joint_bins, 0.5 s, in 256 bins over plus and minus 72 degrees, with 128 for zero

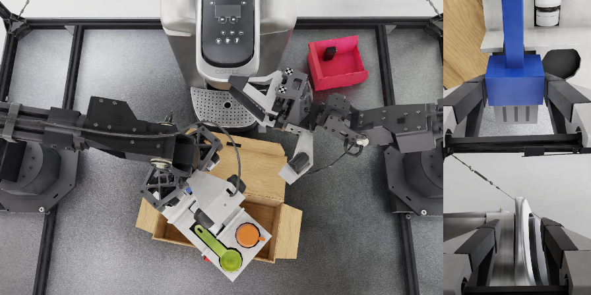R joints -2 -11 46 30 -39 -115, 84 -9 297, 35 94 0, -1 0 100, 33. L joints -6 5 9 -2 74 37, -46 75 179, -3 -5 -100, -74 67 -1, 44. Camera -165 1 815, 27 2 -96, 1 -100 -2

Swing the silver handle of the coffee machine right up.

126 124 124 131 138 135 116 128 128 128 128 128 127 113
